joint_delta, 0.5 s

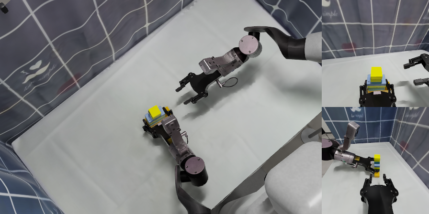R joints 65 49 -98 -81 59 -11 38, 445 -55 120, 15 90 -42, 99 -16 1, 42. L joints 5 11 37 -101 -19 21 32, 460 53 52, 90 -13 -43, -14 -99 1, 70. Camera 178 263 1477, 20 -17 -97, -65 -76 0

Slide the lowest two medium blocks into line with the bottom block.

L499498501508501499500490
